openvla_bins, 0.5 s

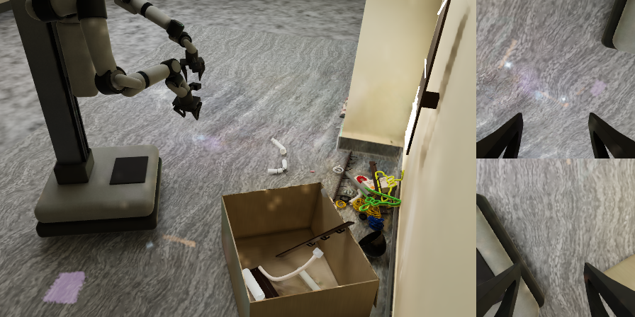R -199 -178 1757, 11 63 77, 93 20 -30, 58. L -208 -366 1929, -1 83 56, -95 16 -25, 58. Base. Camera 1297, 0 -83 -56

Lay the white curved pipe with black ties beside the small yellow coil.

129 146 139 127 129 127 163 128 146 140 127 127 128 163 128 128 128
